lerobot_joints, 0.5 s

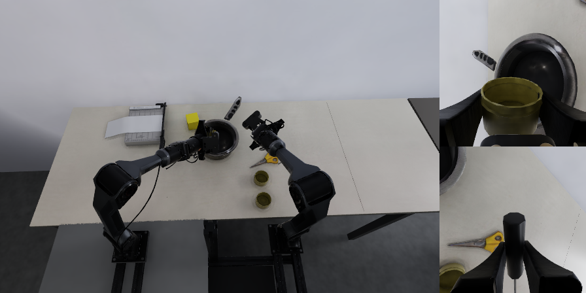R joints 23 90 -62 -33 45 5, 377 -258 194, 51 -23 -83, 44 -76 49, 22. L joints -39 104 -64 55 4 12, 392 -21 176, 64 -47 -61, -67 5 -74, 60. Camera -191 -31 1031, 53 -3 -85, -5 -100 0
{"right_j1.pos": 22.9, "right_j2.pos": 90.2, "right_j3.pos": -62.5, "right_j4.pos": -33.4, "right_j5.pos": 45.5, "right_j6.pos": 4.5, "right_grip.pos": 22, "left_j1.pos": -38.8, "left_j2.pos": 103.6, "left_j3.pos": -64.1, "left_j4.pos": 55.2, "left_j5.pos": 3.7, "left_j6.pos": 11.8, "left_grip.pos": 61}

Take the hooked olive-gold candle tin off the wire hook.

{"right_j1.pos": 17.0, "right_j2.pos": 90.3, "right_j3.pos": -55.7, "right_j4.pos": -25.8, "right_j5.pos": 46.2, "right_j6.pos": -14.9, "right_grip.pos": 0, "left_j1.pos": -37.5, "left_j2.pos": 104.2, "left_j3.pos": -54.8, "left_j4.pos": 33.0, "left_j5.pos": -19.2, "left_j6.pos": 27.8, "left_grip.pos": 20}
